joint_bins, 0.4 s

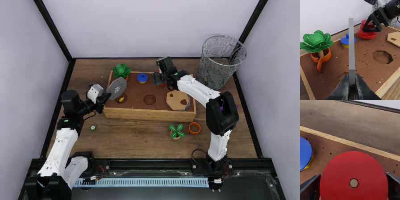R joints 32 108 87 -24 11 10, 457 -60 169, 68 20 -71, 28 -96 0, 72. L joints 1 51 32 -3 43 14, 291 201 236, 70 -66 -26, -69 -73 1, 5. Camera -177 4 938, 53 0 -85, -1 -100 0

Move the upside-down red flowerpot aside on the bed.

128 129 124 134 128 128 153 128 128 128 128 128 128 0
